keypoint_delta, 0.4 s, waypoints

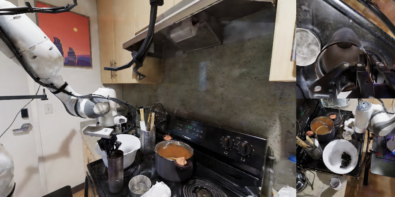R -195 368 563, 0 100 -2, -95 0 30, 8. Camera 518, 0 12 99, 100 0 0

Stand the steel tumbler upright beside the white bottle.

R499423500495499505509499500
